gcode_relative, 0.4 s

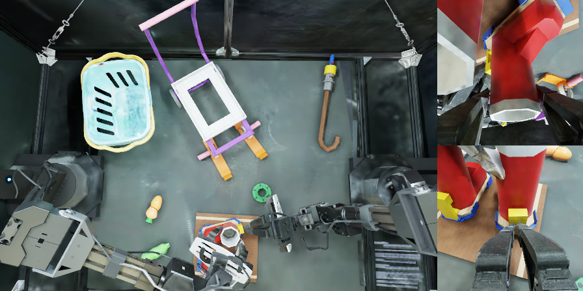R -116 -66 51, -24 90 -35, 97 26 0, 0. L -128 -13 111, 37 -21 -90, 49 87 -1, 48. Camera 3 7 866, 15 2 -99, 1 -100 -1

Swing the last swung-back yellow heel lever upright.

T1 G91 G1 X0.2 Y-3.5 Z-1.2 A-0.1 B0.1 C0.0 S0.0
T2 G91 G1 X1.7 Y-0.8 Z1.1 A0.0 B-0.2 C-0.1 S9.4
